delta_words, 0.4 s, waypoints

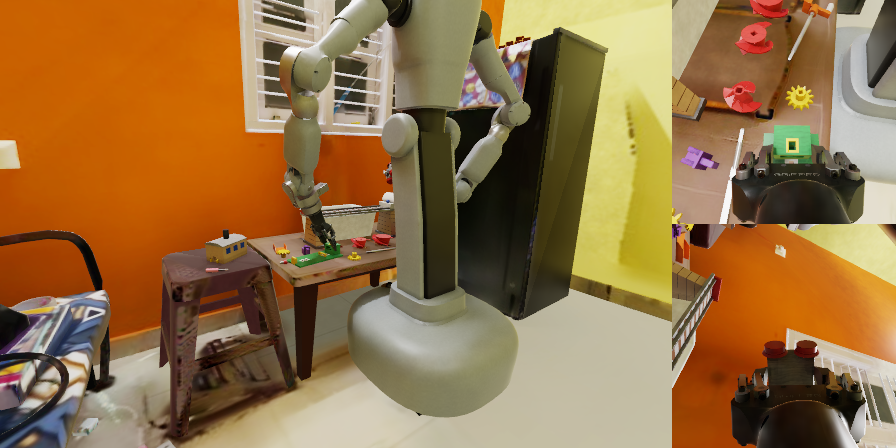R 239 120 1365, -95 -24 17, 16 -91 -38, 60. L -15 380 1139, 36 88 31, 66 0 -75, 48. Camera 450, 0 25 97, 100 -1 0

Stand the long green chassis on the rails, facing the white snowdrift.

R right 0 close 41 L right 48 up 35 away 48 tipnear 7 ccw 12 tipright 17 close 45
